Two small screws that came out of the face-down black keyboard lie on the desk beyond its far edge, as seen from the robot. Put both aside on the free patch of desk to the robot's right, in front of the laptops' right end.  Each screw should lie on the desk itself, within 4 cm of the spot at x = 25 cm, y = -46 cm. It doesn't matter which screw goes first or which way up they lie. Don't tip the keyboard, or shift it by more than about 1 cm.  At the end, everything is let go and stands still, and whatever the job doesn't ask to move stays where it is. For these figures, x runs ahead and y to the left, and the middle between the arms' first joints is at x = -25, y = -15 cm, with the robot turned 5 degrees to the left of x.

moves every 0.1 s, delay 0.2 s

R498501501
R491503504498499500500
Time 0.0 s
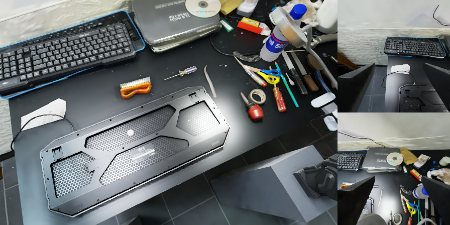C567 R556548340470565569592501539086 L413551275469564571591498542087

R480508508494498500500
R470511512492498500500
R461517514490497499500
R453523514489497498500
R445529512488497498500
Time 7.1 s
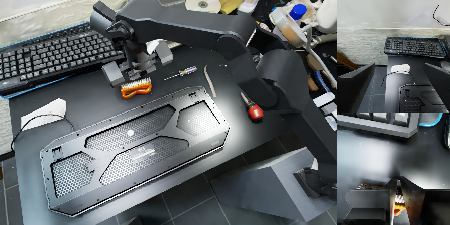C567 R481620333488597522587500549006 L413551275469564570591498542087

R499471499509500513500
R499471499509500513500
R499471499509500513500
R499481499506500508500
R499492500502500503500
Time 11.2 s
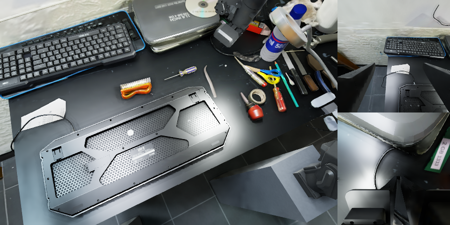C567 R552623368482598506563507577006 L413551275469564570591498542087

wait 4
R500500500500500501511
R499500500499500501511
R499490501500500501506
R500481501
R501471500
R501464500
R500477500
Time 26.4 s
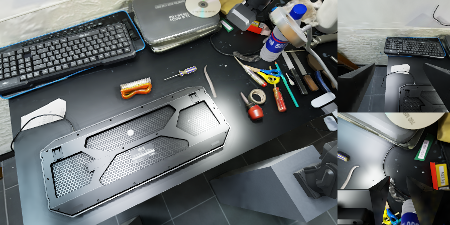C567 R556605365481598506563507577030 L413551275469564570591497542087

hold
hold
hold
hold
hold
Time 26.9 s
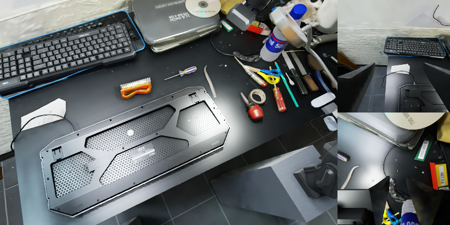C567 R556605365481598506563507577030 L413551275469564570591497542087

hold
hold
hold
hold
hold
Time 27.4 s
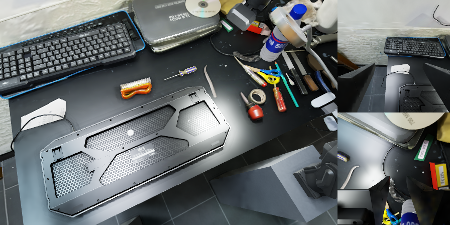C567 R556605365481598506563507577030 L413551275469564570591497542087

done
